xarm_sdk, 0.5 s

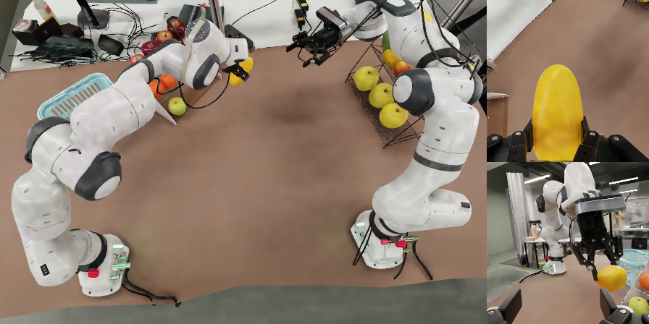R 570 -257 378, -49 87 -6, 87 49 -6, 89. L 570 -54 320, 34 -31 -89, -75 -66 -6, 54. Camera -160 -21 1158, 40 -2 -92, -9 -100 -2
right.set_servo_cartesian([569.8, -257.3, 378.2, -132.1, -85.2, 71.6])
right.set_gripper_position(850)
left.set_servo_cartesian([570.1, -53.8, 320.1, -176.0, -27.3, -50.5])
left.set_gripper_position(511)

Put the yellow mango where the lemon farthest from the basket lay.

right.set_servo_cartesian([571.7, -260.2, 370.9, -133.5, -83.9, 75.0])
left.set_servo_cartesian([626.4, -6.7, 265.1, -161.6, -19.6, -55.4])
left.set_gripper_position(128)
